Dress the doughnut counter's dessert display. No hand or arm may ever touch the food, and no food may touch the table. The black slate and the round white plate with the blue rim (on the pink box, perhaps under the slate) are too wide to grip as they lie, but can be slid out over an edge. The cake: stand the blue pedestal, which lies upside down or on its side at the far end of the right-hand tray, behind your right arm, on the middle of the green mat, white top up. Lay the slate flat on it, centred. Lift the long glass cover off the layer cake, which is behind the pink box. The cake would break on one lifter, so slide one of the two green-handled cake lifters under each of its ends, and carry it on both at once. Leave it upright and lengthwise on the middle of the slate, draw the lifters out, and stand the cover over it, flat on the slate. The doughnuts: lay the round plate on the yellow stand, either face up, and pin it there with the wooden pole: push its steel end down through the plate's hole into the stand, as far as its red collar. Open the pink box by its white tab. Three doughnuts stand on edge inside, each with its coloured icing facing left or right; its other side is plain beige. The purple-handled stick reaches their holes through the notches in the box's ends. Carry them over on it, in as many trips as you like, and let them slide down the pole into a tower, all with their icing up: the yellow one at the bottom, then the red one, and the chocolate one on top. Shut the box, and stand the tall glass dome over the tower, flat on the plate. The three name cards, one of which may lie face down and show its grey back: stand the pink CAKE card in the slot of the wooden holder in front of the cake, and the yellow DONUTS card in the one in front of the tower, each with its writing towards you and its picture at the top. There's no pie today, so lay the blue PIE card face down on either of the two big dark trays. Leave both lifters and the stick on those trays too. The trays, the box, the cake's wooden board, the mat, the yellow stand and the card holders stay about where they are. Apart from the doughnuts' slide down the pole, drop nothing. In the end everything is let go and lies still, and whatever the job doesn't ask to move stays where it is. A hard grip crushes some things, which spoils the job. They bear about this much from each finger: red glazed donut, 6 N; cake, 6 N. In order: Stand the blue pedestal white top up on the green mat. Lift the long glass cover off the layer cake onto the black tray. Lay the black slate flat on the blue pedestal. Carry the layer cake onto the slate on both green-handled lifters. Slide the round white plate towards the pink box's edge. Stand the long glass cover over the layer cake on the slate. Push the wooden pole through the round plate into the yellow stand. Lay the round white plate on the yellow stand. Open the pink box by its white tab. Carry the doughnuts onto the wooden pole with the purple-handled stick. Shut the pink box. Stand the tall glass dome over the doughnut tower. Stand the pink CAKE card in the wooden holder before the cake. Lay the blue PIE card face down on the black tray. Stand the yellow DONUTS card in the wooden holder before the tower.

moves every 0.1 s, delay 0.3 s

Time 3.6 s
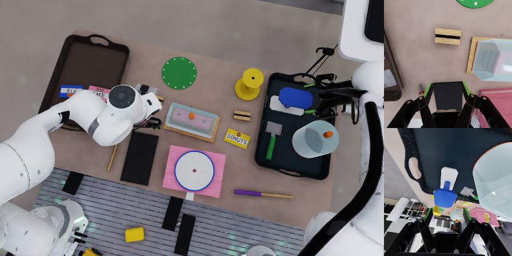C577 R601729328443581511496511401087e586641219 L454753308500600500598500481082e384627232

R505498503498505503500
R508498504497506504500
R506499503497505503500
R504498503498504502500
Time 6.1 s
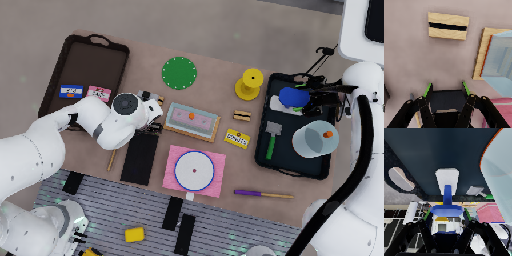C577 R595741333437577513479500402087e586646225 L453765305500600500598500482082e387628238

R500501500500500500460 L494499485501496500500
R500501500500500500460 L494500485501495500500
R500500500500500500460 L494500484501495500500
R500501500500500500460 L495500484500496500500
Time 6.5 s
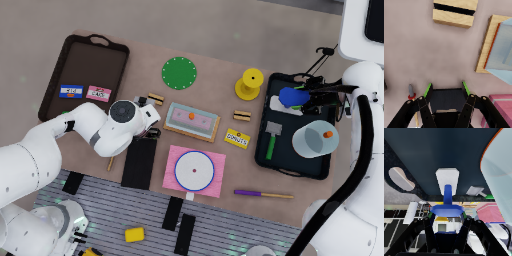C577 R595741333437577514479500402071e586646225 L451764299500600499599500488082e385627233

L494499485500496499500
R500498500 L495499487500496499500
R500495500 L495499488501497500500
R500484500 L497500491
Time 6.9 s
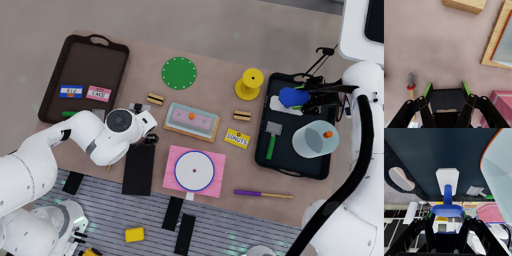C577 R595741333437577514479500402071e586646225 L449765293500600500600500494082e383626228

R500473500 L498500494501498500500
R500463499 L498498499
R501463498 L499495501
R501472498 L499487503
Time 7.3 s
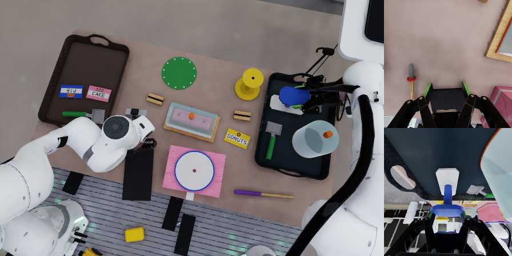C577 R595739333437577514479500402071e586645224 L448764289500600500600500497082e382625225

R501480498 L499481505
R500491499 L499472505
R500495499 L499472503
R500498499 L499477502
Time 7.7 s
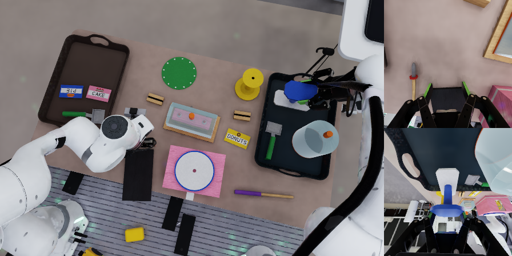C577 R595725333437577514479500402071e586643221 L448761290500600501600500499082e380625222

R500498499 L499483500
R500498499 L499486500
R500497499 L499485499
R500497499 L499487499
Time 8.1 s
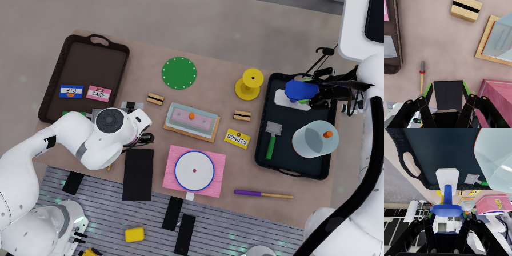C577 R595724333437577514479500402071e586642220 L447751292500600501600500499082e377625216

R500498499 L500491499
L500494500
L499494500
L499493500
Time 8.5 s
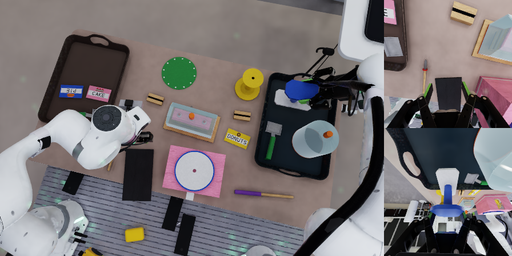C577 R595723333437577514479500402071e586642220 L447746291500600501600500499082e375625213

L499491499
L500493499
L499496499
hold
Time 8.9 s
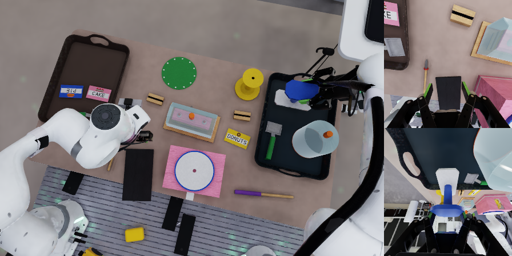C577 R595723333437577513479500402071e586642220 L447743292500600501600500499082e375625212

hold
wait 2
R497497498502499500490 L502498501499500498500
R493494497504498500490 L505497502499501496500
R485488494508497501490 L511494505498501491500
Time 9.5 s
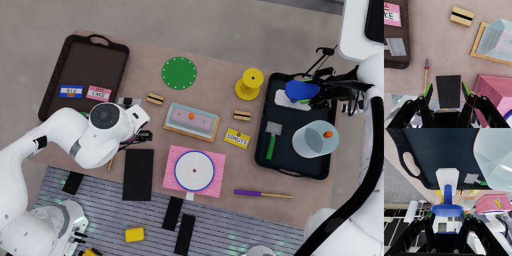C577 R595723333437577513479500402071e586642220 L447742292500600500600500499082e374625212

R479484491512496502490 L515492506498501487500
R475482488514495503490 L517490508497502485500
R474481487514494503490 L517490507497502485500
R481487492510496502490 L514493505498501489500
